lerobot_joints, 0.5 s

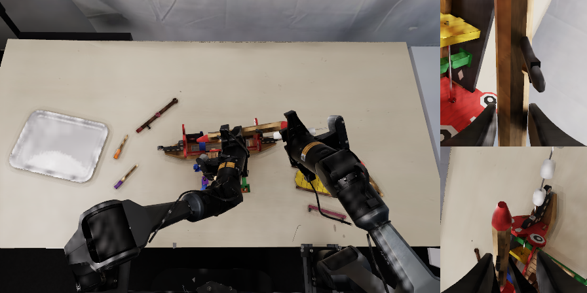R joints 25 69 -54 -3 45 93, 284 -173 233, 57 19 -80, -72 -36 -60, 35. L joints -67 112 -64 -88 -45 -62, 330 -64 146, 87 -21 -44, 49 36 79, 23. Camera 7 2 933, 34 -2 -94, 0 -100 2
{"right_j1.pos": 24.7, "right_j2.pos": 68.6, "right_j3.pos": -53.7, "right_j4.pos": -3.3, "right_j5.pos": 44.8, "right_j6.pos": 92.6, "right_grip.pos": 36, "left_j1.pos": -66.5, "left_j2.pos": 111.6, "left_j3.pos": -64.1, "left_j4.pos": -87.6, "left_j5.pos": -44.6, "left_j6.pos": -62.5, "left_grip.pos": 24}

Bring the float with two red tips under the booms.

{"right_j1.pos": 24.0, "right_j2.pos": 72.5, "right_j3.pos": -52.3, "right_j4.pos": -3.3, "right_j5.pos": 38.1, "right_j6.pos": 94.6, "right_grip.pos": 37, "left_j1.pos": -66.5, "left_j2.pos": 111.6, "left_j3.pos": -64.1, "left_j4.pos": -87.6, "left_j5.pos": -44.6, "left_j6.pos": -62.5, "left_grip.pos": 0}
